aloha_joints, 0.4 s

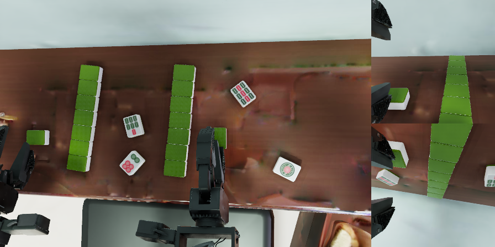R joints 3 -39 78 -116 64 75 -1, 301 -148 71, 88 2 -47, 47 14 87, 47. L joints 30 56 -41 -126 -45 52 16, 303 271 89, 89 -1 -46, -46 3 -89, 69. Camera 302 -212 715, 4 18 -98, 1 -98 -18
[0.520, 0.981, -0.719, -2.205, -0.792, 0.900, 0.275, 0.83, 0.049, -0.677, 1.366, -2.029, 1.108, 1.306, -0.020, 0.57]

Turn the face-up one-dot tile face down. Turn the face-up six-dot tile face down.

[0.751, 0.839, -0.301, -2.182, -0.089, 0.361, 0.528, 0.84, 0.520, -0.548, 0.650, -2.171, 0.281, 0.623, -0.579, 0.58]
